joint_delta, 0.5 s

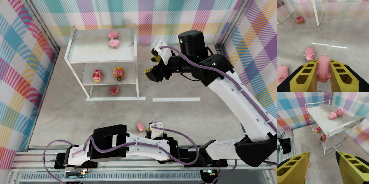R joints 32 80 91 -46 -27 -20, 295 -44 357, 39 76 -52, 90 -44 2, 62. L joints -90 129 91 -69 -53 -107, 133 -60 58, 79 17 -58, 18 -98 -5, 20. Camera -107 1 854, 50 1 -87, -1 -100 -1

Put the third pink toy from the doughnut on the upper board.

R406581279599234171501 L490473509477505482494
